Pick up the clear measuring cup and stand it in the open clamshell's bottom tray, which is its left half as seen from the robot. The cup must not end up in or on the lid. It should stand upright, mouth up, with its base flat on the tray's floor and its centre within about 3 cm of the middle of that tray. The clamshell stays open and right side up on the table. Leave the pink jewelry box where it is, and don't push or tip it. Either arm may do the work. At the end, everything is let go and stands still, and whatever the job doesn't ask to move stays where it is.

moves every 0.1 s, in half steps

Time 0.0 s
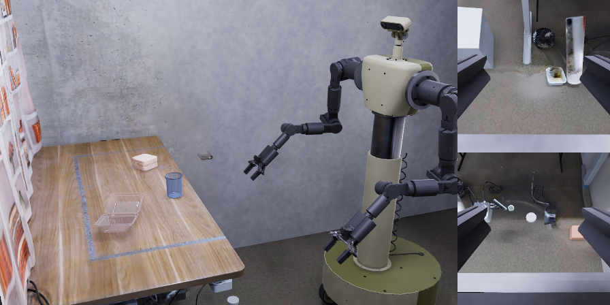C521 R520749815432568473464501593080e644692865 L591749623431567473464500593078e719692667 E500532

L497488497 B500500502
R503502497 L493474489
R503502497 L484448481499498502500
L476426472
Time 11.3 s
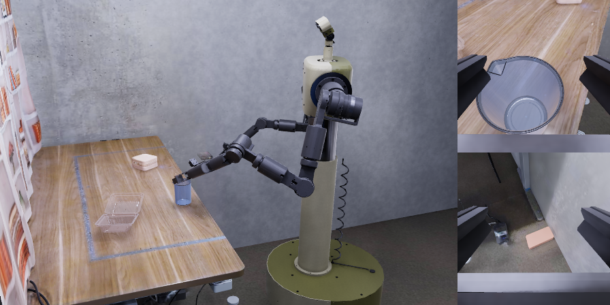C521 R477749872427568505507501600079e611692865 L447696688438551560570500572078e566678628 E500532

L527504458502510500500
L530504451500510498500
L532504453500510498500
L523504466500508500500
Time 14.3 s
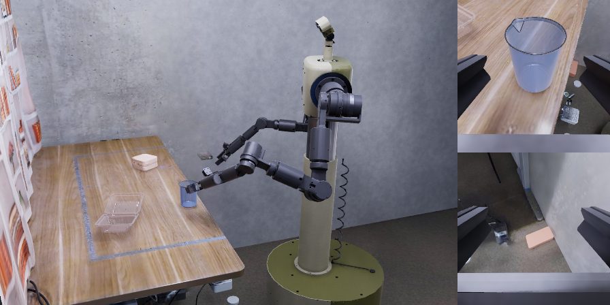C521 R477749872427568505507501600079e611692865 L463697668444551565575499566078e578675616 E500532

L502506498
hold
hold
hold
L492502507
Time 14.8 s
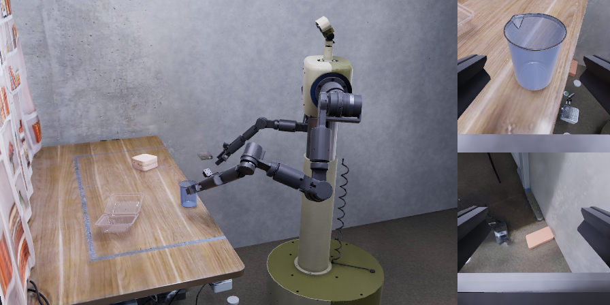C521 R477749872427568505507501600079e611692865 L463698669444551565575499566078e578675616 E500532

L487506513
L480512524
L472516532498500500500
L472518532
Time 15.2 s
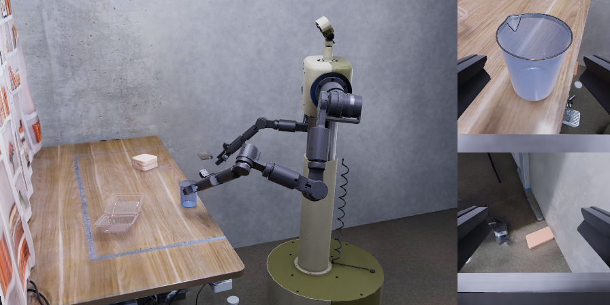C521 R477749872427568505507501600079e611692865 L460700673444552565575499566078e575676619 E500532

L474518528
L480516522
L485512519
L485512517
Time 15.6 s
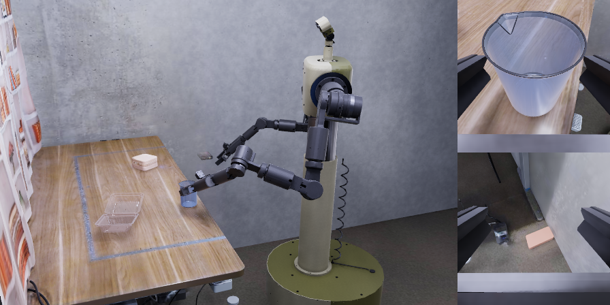C521 R477749872427568505507501600079e611692865 L455704678444552565575499566078e571677622 E500532

L485512515
L487508513
L489508513
L493504509
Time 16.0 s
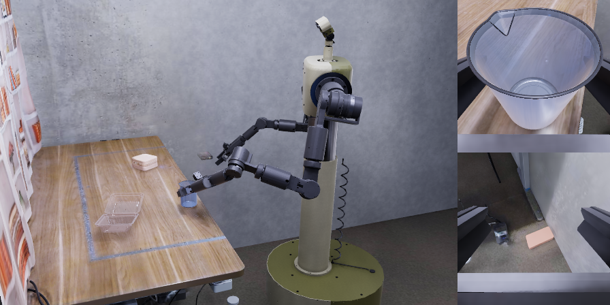C521 R477749872427568505507501600079e611692865 L453706681444552565575499566078e570678624 E500532

hold
hold
hold
L500500500500500500495
L500500500500500500495
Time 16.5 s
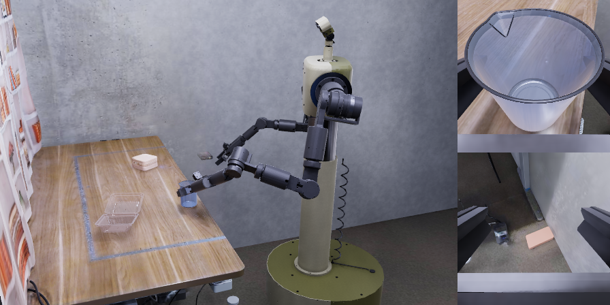C521 R477749872427568505507501600079e611692865 L452706681444552565575499566078e569678624 E500532

L500500500500500500495
L500500500500500500492
L500500500500500500492
L500500500500500500492
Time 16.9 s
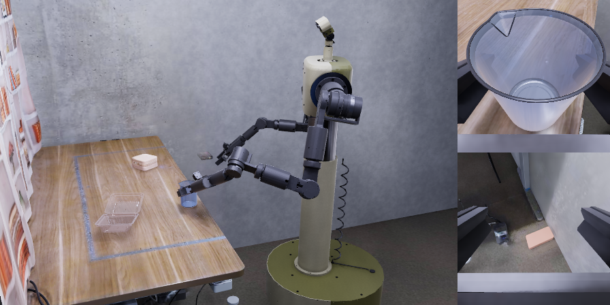C521 R477749872427568505507501600079e611692865 L452706681444552565575499566069e569678624 E500532

L500500500500500500492
L500500500500500500495
L500500500500500500495
L500488500500500500506
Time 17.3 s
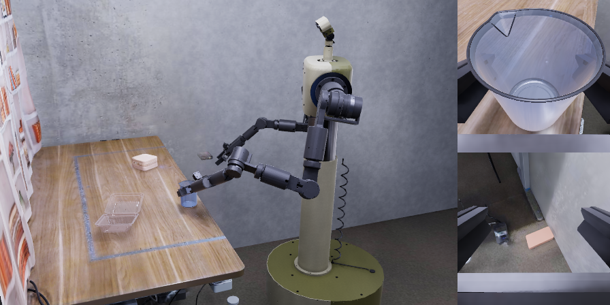C521 R477749872427568505507501600079e611692865 L452706681444552565575499566069e569678624 E500532

L500476500
L498448496
L496426494
L480422481500496502500
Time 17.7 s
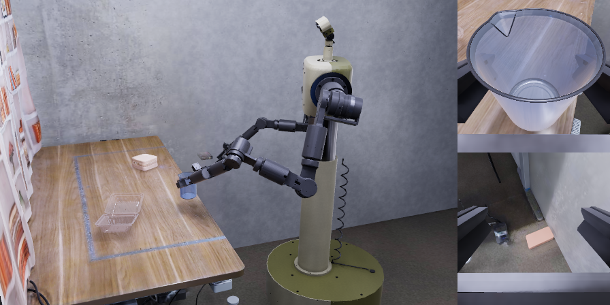C521 R477749872427568505507501600079e611692865 L452697681444552565575498566069e566675622 E500532

L468426470500492502500
L450446456500474500500
L438464445498458500500
L429482433498454502500
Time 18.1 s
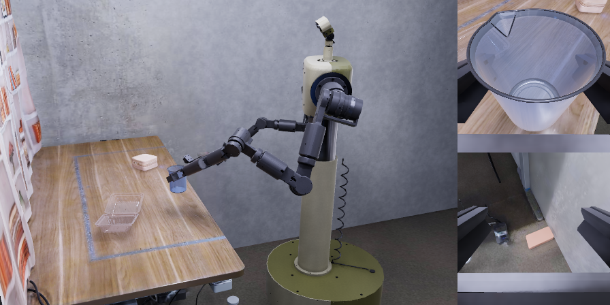C521 R477749872427568505507501600079e611692865 L440685670431552550558498581069e561673624 E500532

L420492426498456502500
L418498424500454500500
L418496424500454502500
L418498424498456502500
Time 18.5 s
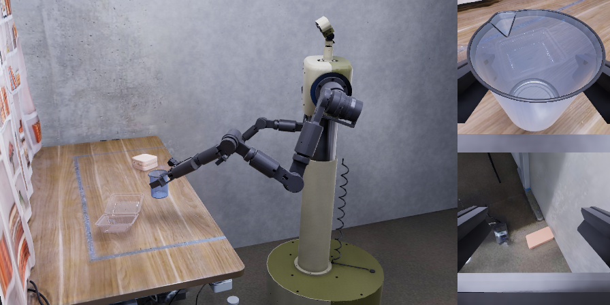C521 R477749872427568505507501600079e611692865 L423685653418552524527499596069e555675634 E500532

L416498424498454500500
L416494426500454500500
L418492426500456502500
L420496428498458502500
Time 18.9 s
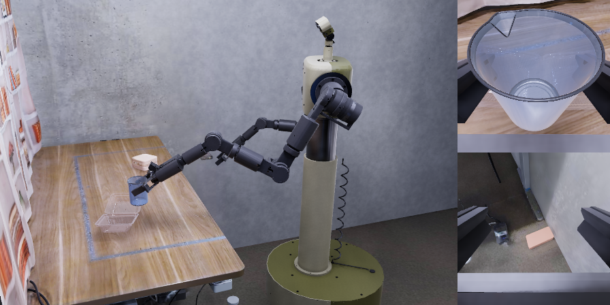C521 R477749872427568504507501600079e611692865 L405685637415552495494499600069e543670647 E500532

L420496430498460500500
L429500439500480500500
L436502447
L458506457
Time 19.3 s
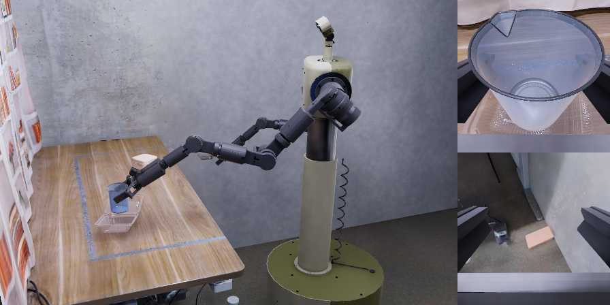C521 R477749873427568505507501600079e611692865 L391687626416552484481499598069e532659650 E500532

L474498474
L487500487
L496498496
hold
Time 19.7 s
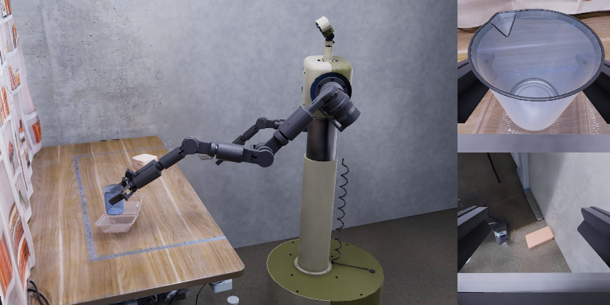C521 R477749873427568505507501600079e611692865 L389687623416552484481499598069e530656648 E500532

hold
L502510500
L504524500
L506546500498498500500
L506564500
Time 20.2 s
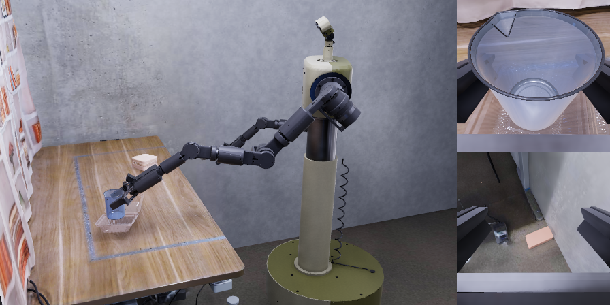C521 R477749873427568505507501600079e611692865 L389694623416552483480500598069e531658649 E500532

L504558502
L502540500
L500528500
L500524500
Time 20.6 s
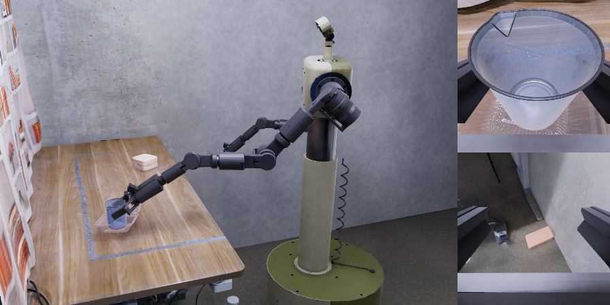C521 R477749873427568505507501600079e611692865 L390702623416552483480500598069e532660650 E500532

L500520500
L500518500
L500510500
hold
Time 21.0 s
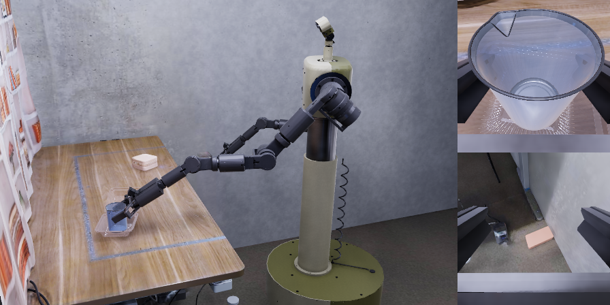C521 R477749873427568505507501600079e611692865 L390705623416552483480500598069e532660650 E500532

hold
hold
L500500500500500500514
L500500500502500498509
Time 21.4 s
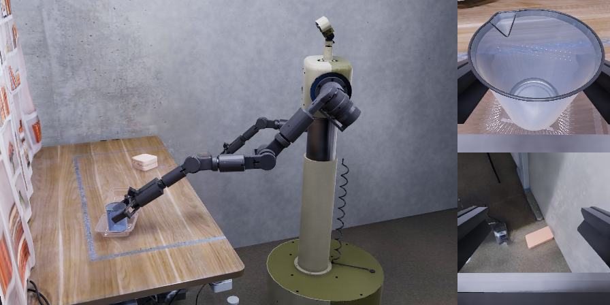C521 R477749873427568505507501600079e611692865 L390705623416552483480500598069e532660650 E500532

L508496503500500500507
L514490503
L520492502
L522488504
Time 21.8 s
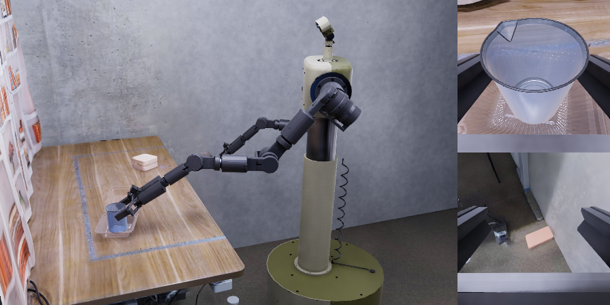C521 R477749873427568505507501600079e611692865 L392702624416551483480501598075e536663650 E500532

L531486508
L537482509
L549472510
L559460511
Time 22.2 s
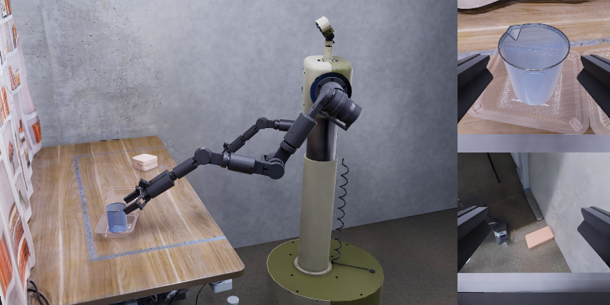C521 R477749873427568505507501600079e611692865 L401696626416551483480501598075e542670651 E500532

L563454513
L563450515
L545464510
L527480508
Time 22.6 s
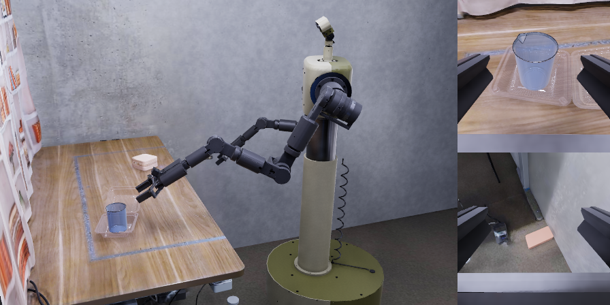C521 R477749873427568505507501600079e611692865 L412687627416551483480500598075e547675652 E500532

L512492505
L504500504
L500502502
Le497496490
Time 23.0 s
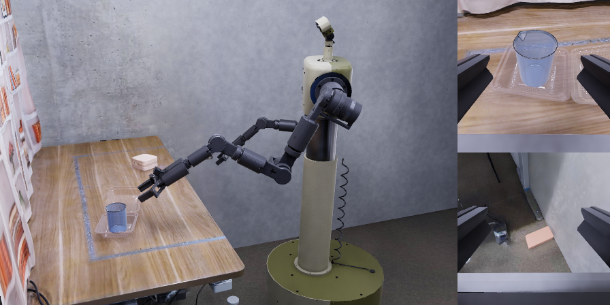C521 R477749873427568505507501600079e611692865 L413687628416551483480500598075e548675652 E500532

Le497496490
hold
hold
hold
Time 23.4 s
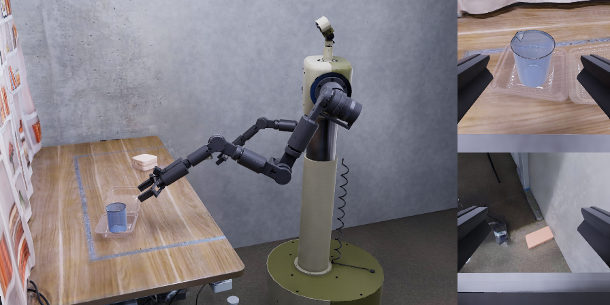C521 R477749873427568505507501600079e611692865 L413687628416552483480500598075e548675652 E500532

hold
hold
hold
hold
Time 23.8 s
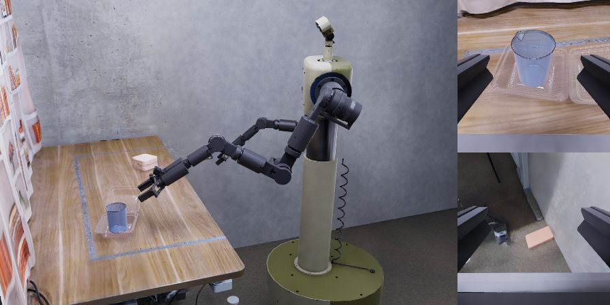C521 R477749873427568505507501600079e611692865 L413687628416552483480500598075e548675651 E500532

hold
hold
hold
hold
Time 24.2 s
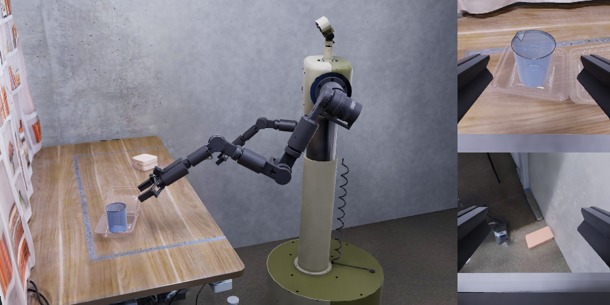C521 R477749873427568505507501600079e611692865 L413687628416552483480500598075e548675651 E500532

hold
hold
hold
hold
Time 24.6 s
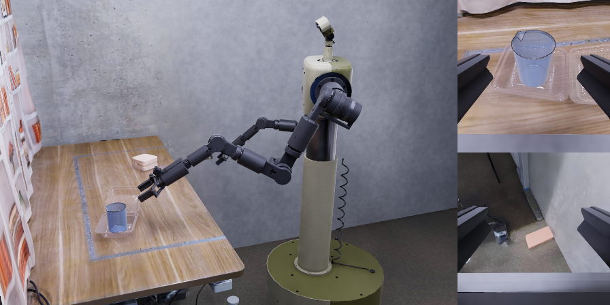C521 R477749873427568505507501600079e611692865 L413687628416552483480500598075e548675651 E500532

done
